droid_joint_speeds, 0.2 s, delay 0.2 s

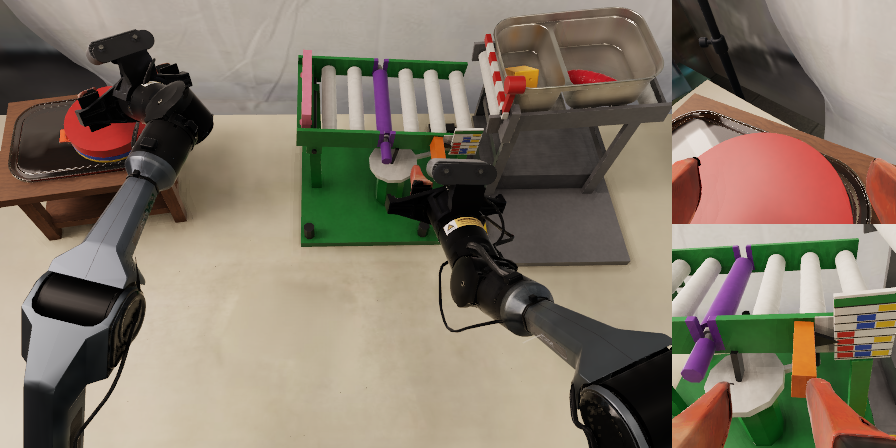R joints 24 104 -53 29 -29 -10, 474 -157 182, 93 12 -33, 7 -99 -15, 43. L joints -12 136 -127 59 62 -66, 602 303 232, 64 62 -45, 62 -77 -18, 89. Camera -2 -8 849, 51 -1 -86, -2 -100 0

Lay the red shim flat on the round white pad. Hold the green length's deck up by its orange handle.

[0.00, -0.01, 0.00, -0.05, 0.03, 0.02, 0.58, 0.00, 0.00, 0.00, 0.00, 0.00, 0.00, 0.13]
